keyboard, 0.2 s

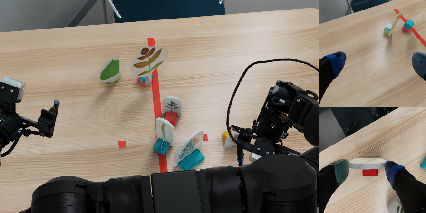R 218 1028 342, -24 81 -53, -91 0 42, 47. L -275 901 469, 32 47 82, 93 0 -36, 92. Camera 1120, 0 90 44, 100 0 0

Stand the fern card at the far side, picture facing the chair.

R> d1 r2 w2 x46
